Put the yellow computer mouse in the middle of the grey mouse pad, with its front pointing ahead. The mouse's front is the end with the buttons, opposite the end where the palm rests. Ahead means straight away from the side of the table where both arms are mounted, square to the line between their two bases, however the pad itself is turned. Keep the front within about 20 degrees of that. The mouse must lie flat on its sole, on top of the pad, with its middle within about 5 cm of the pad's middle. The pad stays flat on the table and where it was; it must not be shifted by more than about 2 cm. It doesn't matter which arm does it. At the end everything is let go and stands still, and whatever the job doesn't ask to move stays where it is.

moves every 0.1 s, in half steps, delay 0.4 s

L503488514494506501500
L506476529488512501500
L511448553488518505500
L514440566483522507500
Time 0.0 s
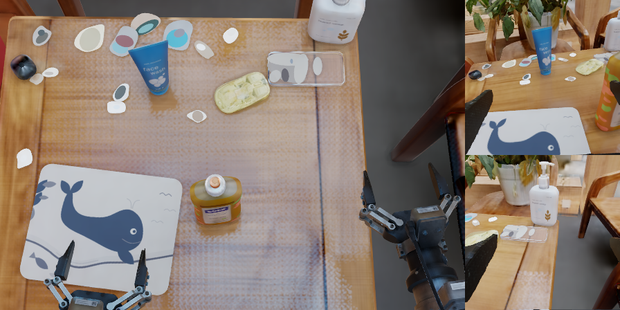C572 R560738323489526596599501511101e579715160 L454736297514529595599500486100e431684140

L518430574483526507500e399564600
L515432578483526511500e386566631
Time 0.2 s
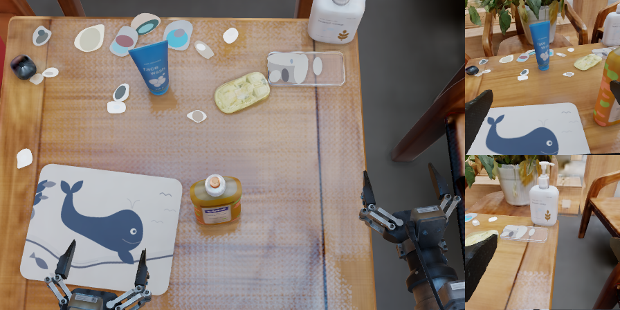C572 R560738323489526596599501511101e579715160 L455736299518535592598498482100e427685142

L516440574487524511500
L516446572489522511500
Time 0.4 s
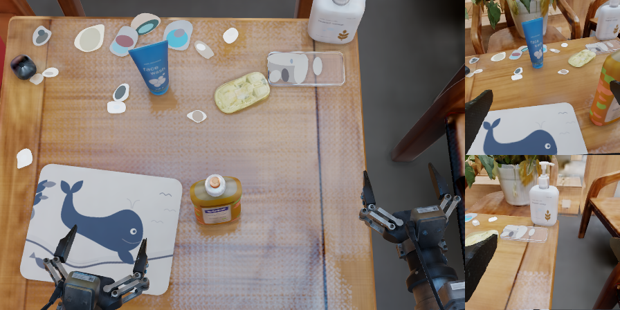C572 R560738323489526596599501511101e579715160 L457733304524543587597498474100e419690149

L512462563489520509500e347432665
L509476555491520513500
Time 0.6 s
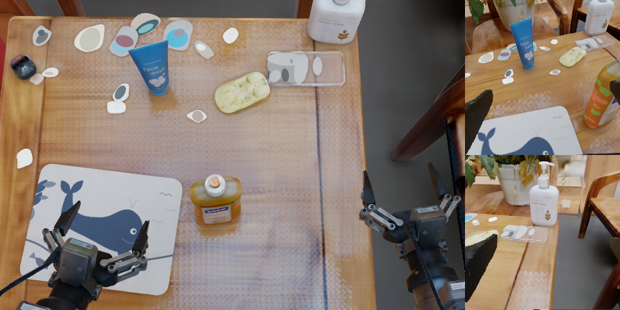C572 R560738323489526596599501511101e579715160 L459728311531552580594497465100e409696161

L508488547489516511500
L510486547489514509500e431402624
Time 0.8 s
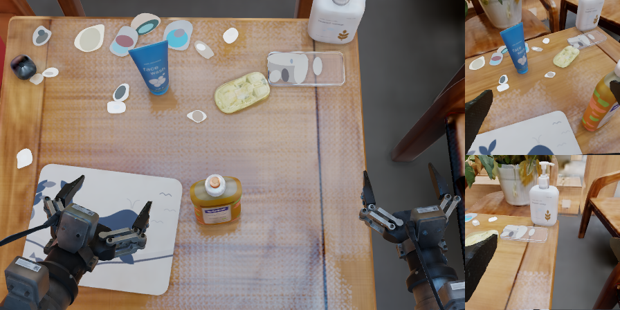C572 R560738323489526596599501511101e579715160 L461723317536556574591497459100e396697177

L508490545491512511500e450404614
L506492543491512511500
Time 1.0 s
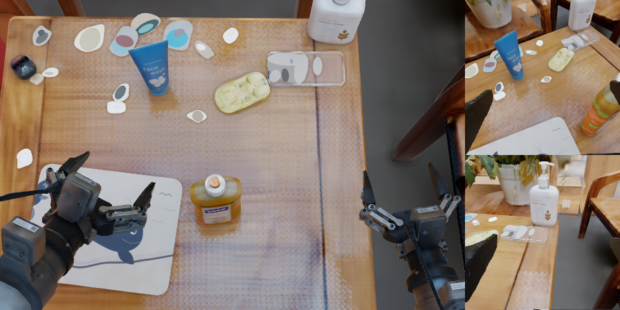C572 R560738323489526596599501511101e579715160 L463720323539561569588498452100e383689192

L511494539491512509500
L508494543491512509500e491438584
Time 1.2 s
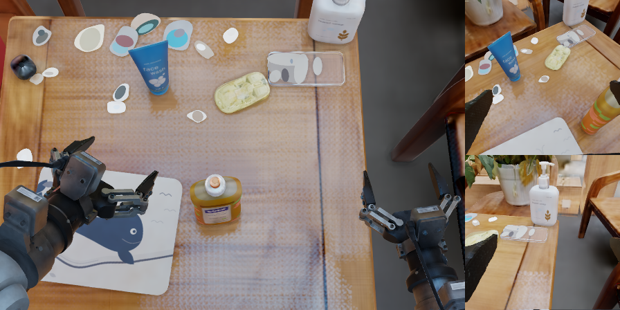C572 R560738323489526596599501511101e579715160 L465719327542565564585497447100e376680205

L508496541491512509500
L508498543491512509500
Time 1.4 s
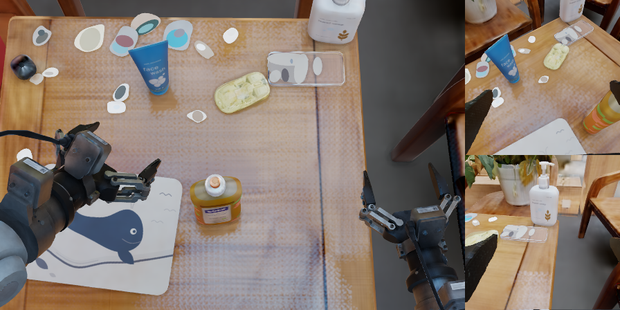C572 R560738323489526596599501511101e579715160 L466719330542569559582499443100e372672215

L510500545491512511500e506422587
L510502549489514511500e514418592
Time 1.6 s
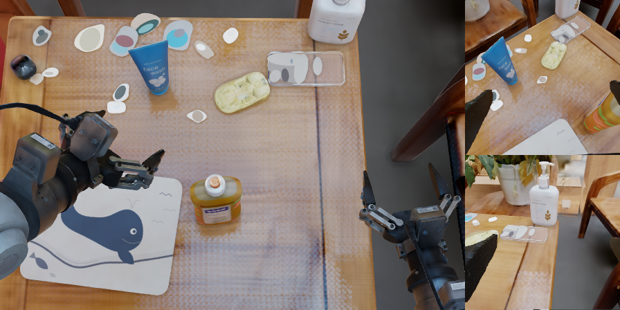C572 R560738323489526596599501511101e579715160 L468718334543572555580499440100e371667223

L512504551489516513500e522414596
L507504557491514515500e528414593
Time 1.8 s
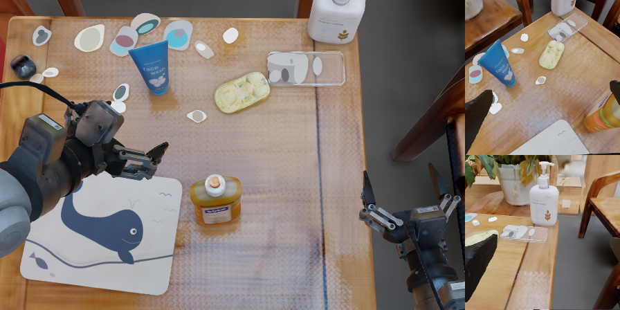C572 R560738323489526596599501511101e579715160 L469719337543574552578498437100e371661230

L507508555493512515500
L512514549493512513500
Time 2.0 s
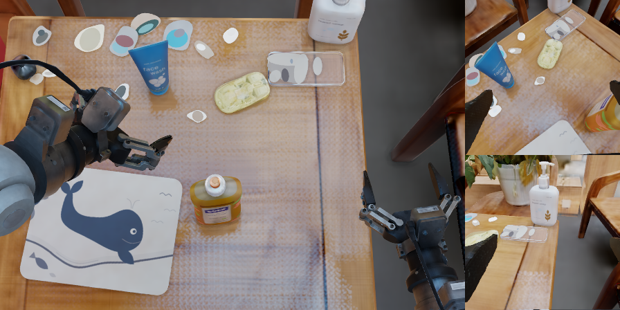C572 R560738323489526596599501511101e579715160 L472719339544577547575497434100e372655238

L518524548491514513500
L522530552489514513500
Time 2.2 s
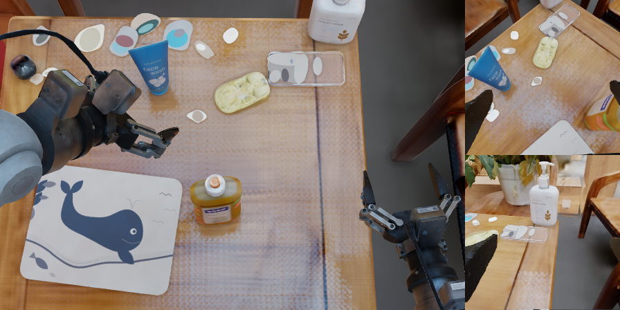C572 R560738323489526596599501511101e579715160 L474720344543581541571498429100e374648247

L529546559488516517500
L532560565488520519500
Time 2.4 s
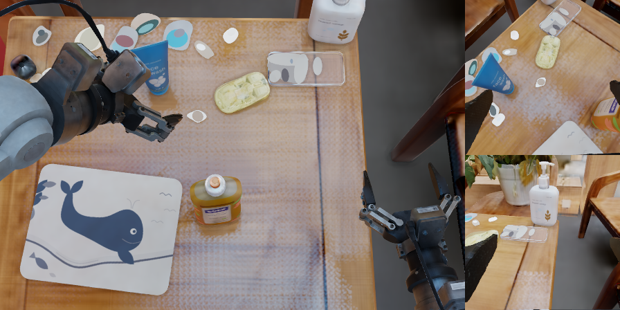C572 R560738323489526596599501511101e579715160 L476722349542583536567499426100e379642256

L539580562488520519500
L541596560490516519500e624492601
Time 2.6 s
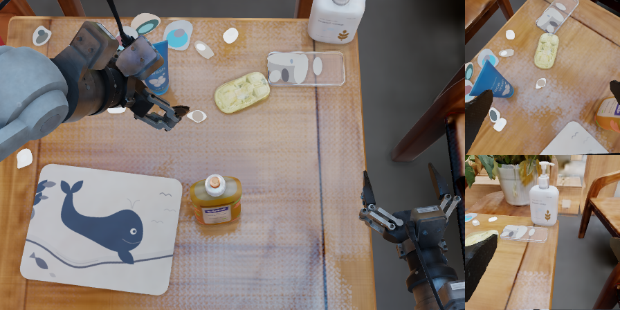C572 R560738323489526596599501511101e579715160 L479725353540587530562498422100e385638265

L542610544490516517500e625504589
L533612537492514519500
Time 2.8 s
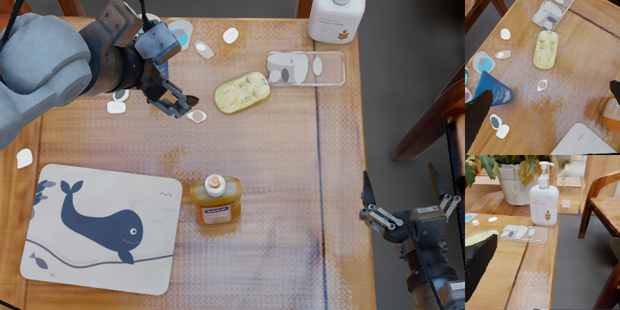C572 R560738323489526596599501511101e579715160 L484730359536590523556499417100e394636276

L526606526495510516500
L527596516495508510500
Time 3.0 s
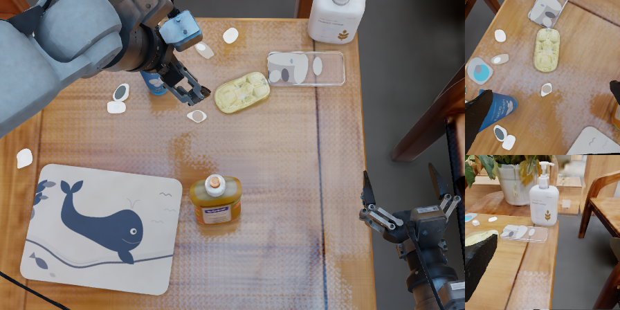C572 R560738323489526596599501511101e579715160 L490740364533593517550498413100e406635286

L517576510497506506500
L513562507497504506500e555522519
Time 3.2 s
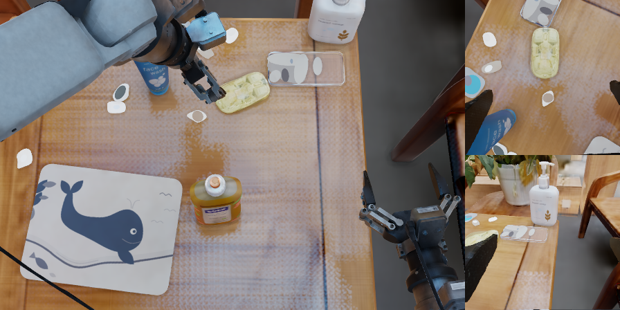C572 R560738323489526596599501511101e579715160 L494751368527595513545499411100e417637294

L510542503e545506514
L504528502
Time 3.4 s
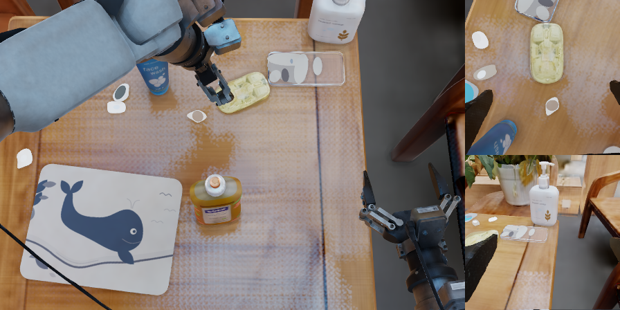C572 R560738323489526596599501511101e579715160 L498761369524596510541499409100e425642298

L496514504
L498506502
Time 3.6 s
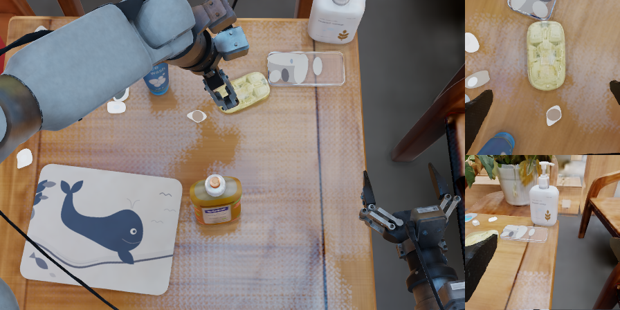C572 R560738323489526596599501511101e579715160 L499767369523597509540499408100e431645300

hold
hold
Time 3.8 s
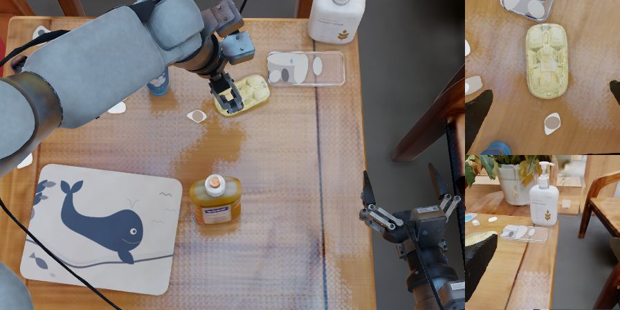C572 R560738323489526596599501511101e579715160 L500770370522597509540499408100e434646301

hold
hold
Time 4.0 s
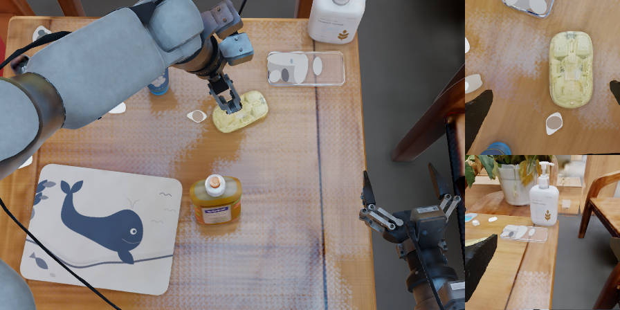C572 R560738323489526596599501511101e579715160 L500770370522597509540499408100e434646301

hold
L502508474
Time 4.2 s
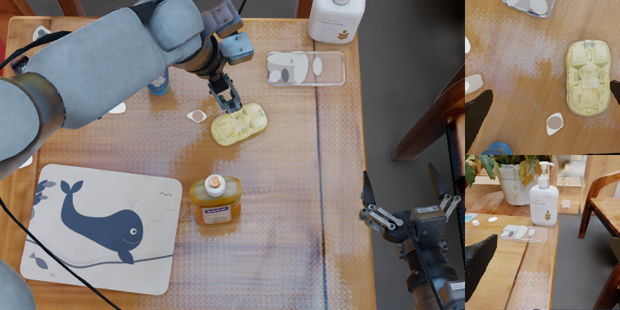C572 R560738323489526596599501511101e579715160 L500770370522597509540499408100e434646301

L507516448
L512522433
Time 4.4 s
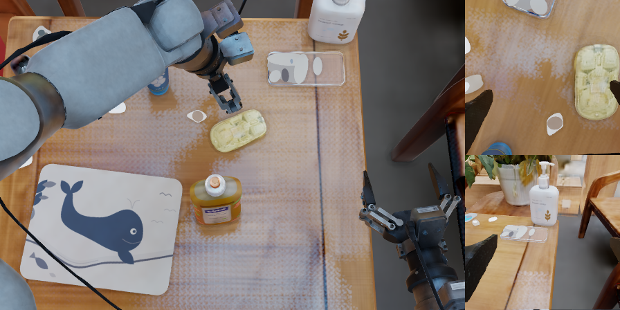C572 R560738323489526596599501511101e579715160 L500771370522597509540499408100e434646301

L516524437498500500500
L519540447e506506503
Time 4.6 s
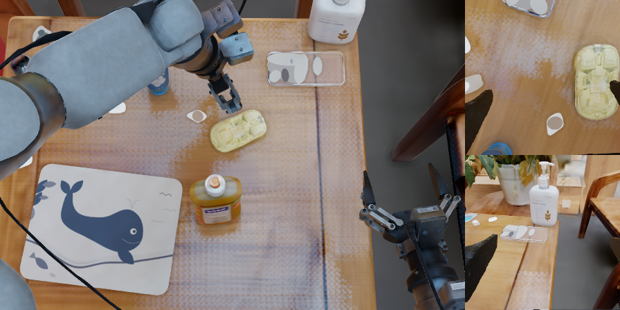C572 R560738323489526596599501511101e579715160 L500771369522597510540500408100e433646301

L520556454e518516506
L509542469
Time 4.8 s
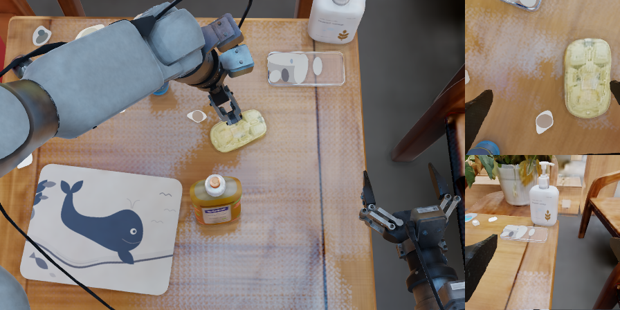C572 R560738323489526596599501511101e579715160 L500774363522597509540500408100e431646300

L505532484
L508530501
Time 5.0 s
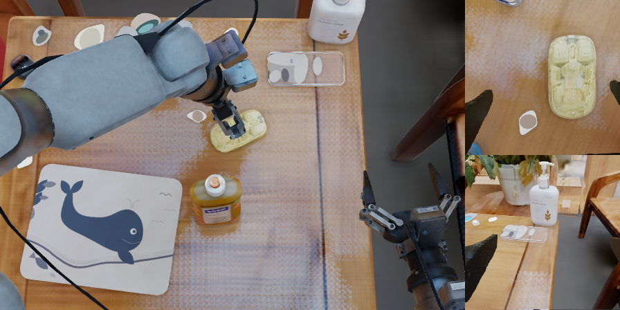C572 R560738323489526596599501511101e579715160 L503777358522597509541499409100e431647300

L506526503500498500479
L502516502500498500479
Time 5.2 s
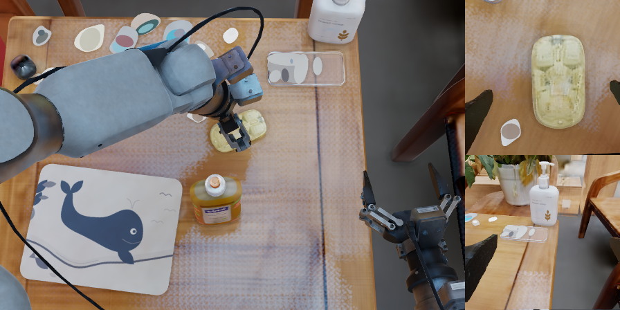C572 R560738323489526596599501511101e579715160 L504782354521597508541499409100e432649300

L502506502502500500460e514494503
L502502502502500500460e512490503
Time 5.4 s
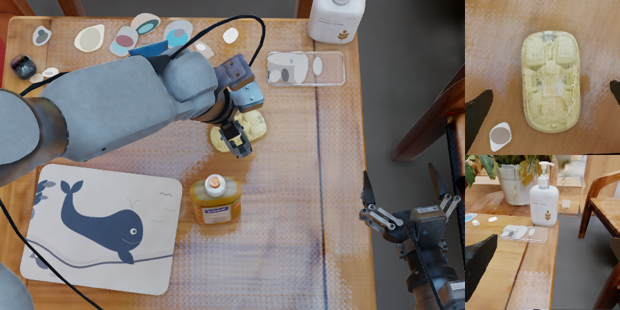C572 R560738323489526596599501511101e579715160 L505785354522597508540499409100e433651301

L496498502500500502460
L498496502500500500460
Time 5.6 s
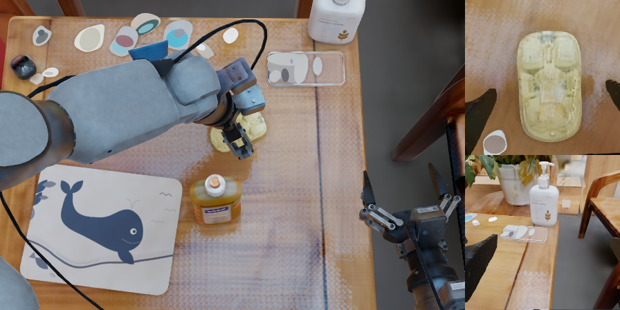C572 R560738323489526596599501511101e579715160 L505787354522597508541499409083e434652301

L500496502500500500460
L500496504500500500460
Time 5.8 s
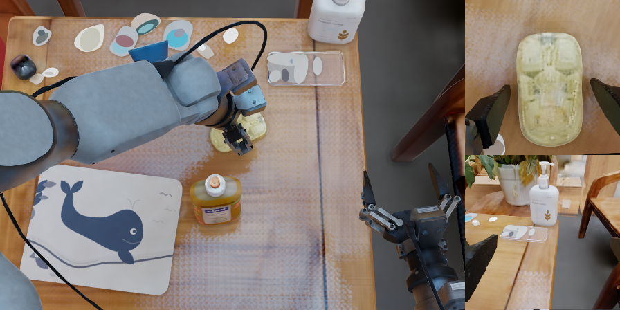C572 R560738323489526596599501511101e579715160 L505787354522597509541499409059e435652301

L500482502
L498466502
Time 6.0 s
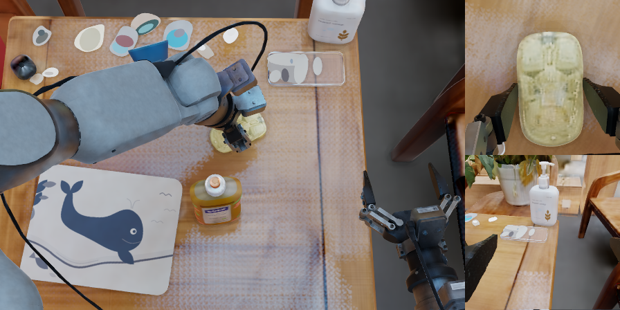C572 R560738323489526596599501511101e579715160 L505787354522597509541499409059e435652301

L500440502
L504422500
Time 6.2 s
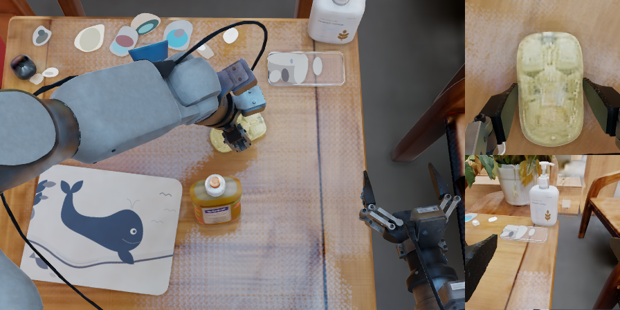C572 R560738323489526596599501511101e579715160 L505787354522597509541499409059e435651301

L506446501
L506480499
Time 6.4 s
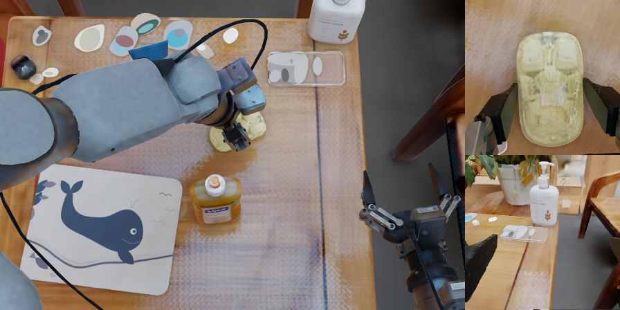C572 R560738323489526596599501511101e579715160 L505784354521597509541499409059e435649301

L503500494
hold
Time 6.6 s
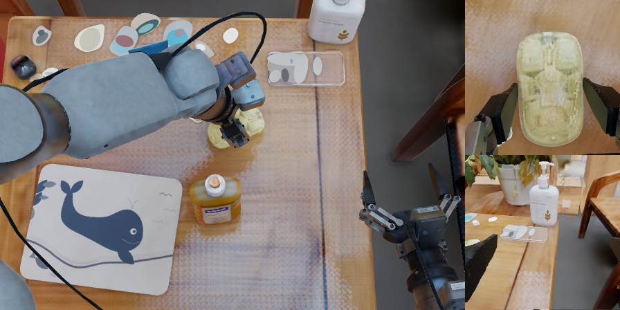C572 R560738323489526596599501511101e579715160 L504777354521597509542499409059e433645301

hold
hold
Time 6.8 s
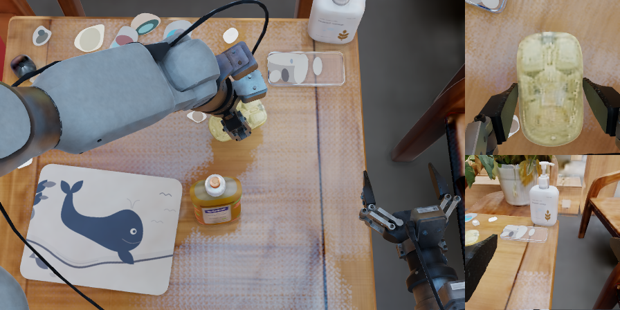C572 R560738323489526596599501511101e579715160 L505774355522597509541499409059e432642300

hold
L476498500500490500490
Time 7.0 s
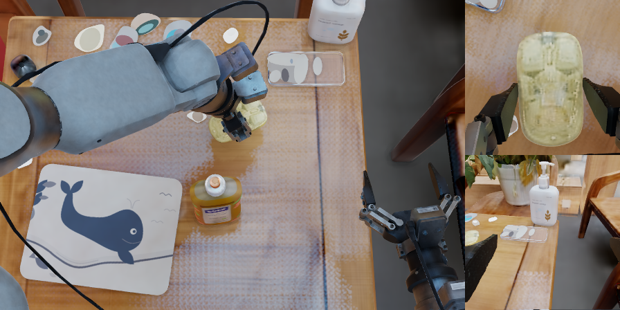C572 R560738323489526596599501511101e579715160 L505774355522597509541499409059e431642300

L452494500500482500490
L422488495500470500490
L408482492502462500490e436468470
L398484477500458500490e431464464
L390484468500456502490
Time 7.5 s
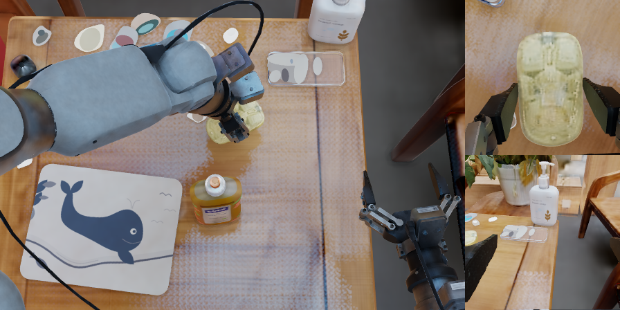C572 R560738323489526596599501511101e579715160 L500774354521597510547499412059e427642299

L391488456500454502490
L402488445500456500490
